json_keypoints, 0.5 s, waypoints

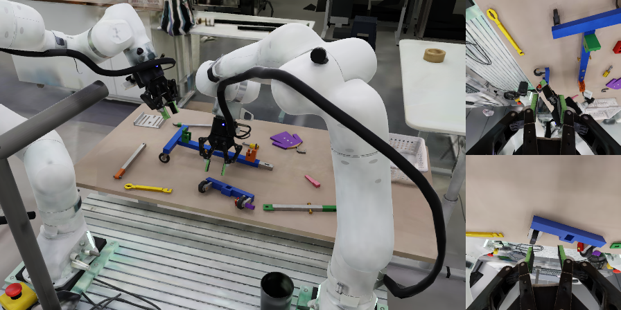R 262 29 73, -47 7 -88, 10 -99 -14, 43. L 318 194 221, -13 -46 -88, 96 -28 0, 33. Camera -731 -326 829, 80 24 -55, 29 -96 0
{"right": {"points": [318.4, 20.7, 178.5, 258.6, 60.6, 77.4, 265.0, -1.8, 68.7]}, "left": {"points": [333.8, 248.5, 326.2, 343.3, 186.1, 220.6, 291.9, 201.0, 220.8]}}

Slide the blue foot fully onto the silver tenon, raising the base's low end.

{"right": {"points": [329.6, 33.1, 160.7, 271.1, 82.8, 63.3, 253.6, 22.3, 63.3]}, "left": {"points": [333.8, 248.5, 326.3, 343.0, 186.3, 220.7, 292.2, 200.9, 220.9]}}
